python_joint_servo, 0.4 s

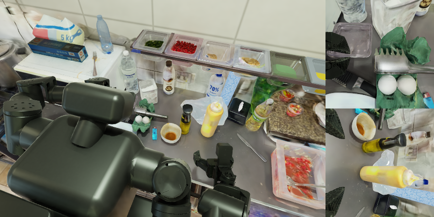R joints 58 -10 -48 -159 -32 45 30, 269 -333 190, 78 23 -58, 27 -96 -1, 95. L joints -60 52 -79 -129 6 79 -33, 463 189 85, 42 -6 -91, -90 -14 -41, 8. Camera -148 -243 959, 59 19 -78, 30 -95 0
right.servo_j([1.019, -0.169, -0.843, -2.780, -0.551, 0.788, 0.532])
right.gripper.move(0.095)
left.servo_j([-1.050, 0.910, -1.379, -2.249, 0.103, 1.376, -0.583])
left.gripper.move(0.008)

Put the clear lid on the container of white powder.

left.servo_j([-1.156, 0.873, -1.322, -2.320, 0.199, 1.563, -0.603])
left.gripper.move(0.000)
